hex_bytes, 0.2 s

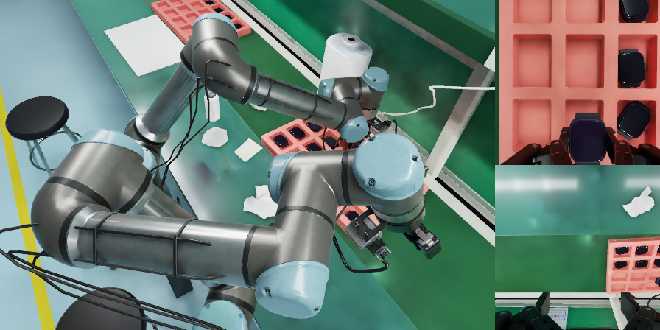R 294 594 331, 42 88 22, -49 2 87, 87. L 372 947 841, 0 100 0, -83 0 -56, 47. Camera 1011, 0 78 63, 100 0 0

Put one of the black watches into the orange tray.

8008008008008008000188097FE87D800800800EEA
